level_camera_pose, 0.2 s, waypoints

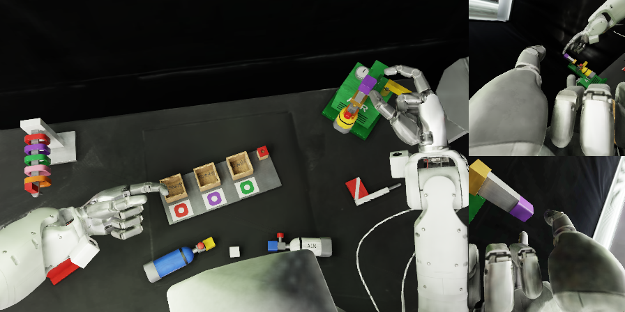R 277 719 392, -82 0 58, -58 0 -82, 42, tips -55 -69 201, -53 -122 200, -27 -76 100, -7 -79 93, 14 -82 85. L -156 798 191, 88 -46 -7, 45 80 39, 56, tips -52 63 198, -51 129 199, -26 77 98, -6 78 94, 16 80 88. Camera 1028, 0 94 33, 100 0 0
R569680348418500558442500418042t500500500i500500500m500500500r500500500l500500500 L461700298588454493545580539056t500500500i500500500m500500500r500500500l500500500

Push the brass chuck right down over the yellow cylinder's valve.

R567683350419500558442500419042 L461699298588454493545580539059
